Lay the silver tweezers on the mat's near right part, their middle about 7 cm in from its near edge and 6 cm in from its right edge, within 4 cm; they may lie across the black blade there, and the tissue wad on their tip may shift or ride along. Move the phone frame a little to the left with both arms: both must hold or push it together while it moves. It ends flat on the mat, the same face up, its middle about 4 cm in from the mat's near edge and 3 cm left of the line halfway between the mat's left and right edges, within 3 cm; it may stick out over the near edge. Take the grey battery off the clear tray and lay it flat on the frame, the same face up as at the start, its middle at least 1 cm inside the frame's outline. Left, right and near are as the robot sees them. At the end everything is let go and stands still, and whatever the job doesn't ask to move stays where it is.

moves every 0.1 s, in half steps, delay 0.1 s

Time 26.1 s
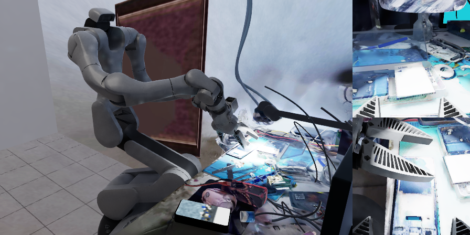C521 R564635537537581545578500437094e450574503 L590639554569543442436501423073e466606660 E500527

R484488474 L512492459498474501505
R485492484 L508492465496482501500
R491496493 L505492479496492501500
R495500498 L499490487
L501494497
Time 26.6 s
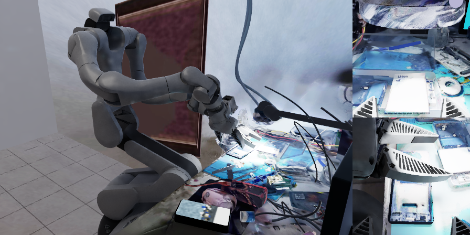C521 R562633532537582544577499437094e447572498 L592639548578544455450499413079e464606644 E500527

L501494497
L501494497
L501494497
L499496498
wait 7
L516504492
L527508486
L530508484500502500500
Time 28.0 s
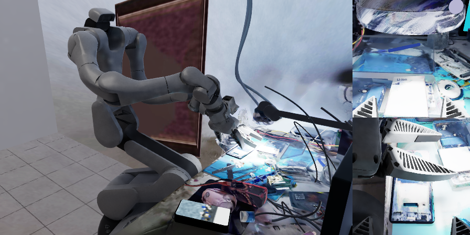C521 R561633532537581545577500436094e447573498 L594638547578543455450499413079e465606644 E500527

L519504488
L514506492
L515510494
L515510494
L512508493e521492505
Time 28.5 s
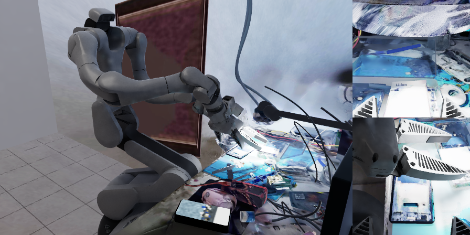C521 R561633532537581545577500436094e447573498 L599640544578543454449499414079e470604642 E500527

L507512495e518494508
L507516502
L503516501
L500510500502502499495
L500506500502502499495
